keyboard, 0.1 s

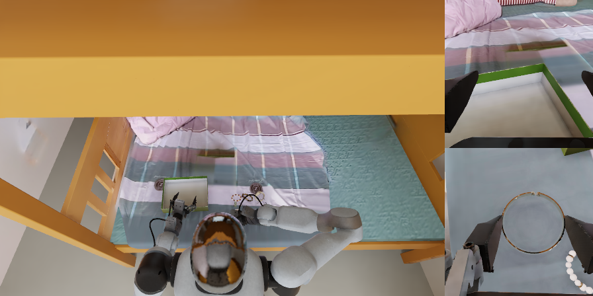R 29 1365 410, -64 76 13, 21 1 98, 59. L -191 1228 514, 22 28 93, 97 -1 -22, 98. Camera 1428, 0 83 55, 100 0 0

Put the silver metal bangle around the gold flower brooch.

R> d14 w3 x33
